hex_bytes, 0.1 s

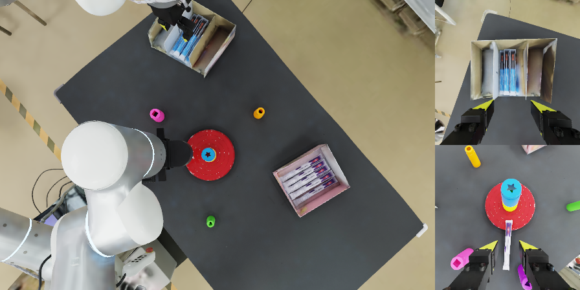R -135 712 10, 13 99 2, 5 1 -100, 34. L -118 692 365, 0 100 0, 86 0 -51, 59. Camera 845, 0 100 5, 100 0 0

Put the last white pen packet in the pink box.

7D080D8467E78077F895C8008008008008008004B2
